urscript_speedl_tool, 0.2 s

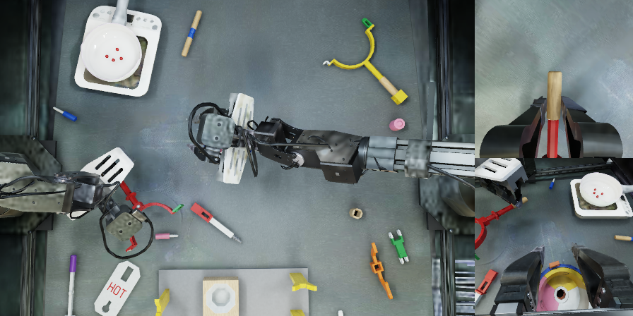R -76 736 92, -82 54 18, 18 -5 98, 37. L -244 800 24, 5 99 14, 74 -13 66, 13. Camera 849, 0 100 7, 100 0 0

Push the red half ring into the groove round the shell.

speedl(in_tool([0.018, -0.014, -0.262, -0.14, 1.03, 0.14]), a=5) # right
rq_move(99) # right
speedl(in_tool([-0.236, 0.128, 0.041, -0.45, -1.01, -0.56]), a=5) # left
rq_move(255) # left
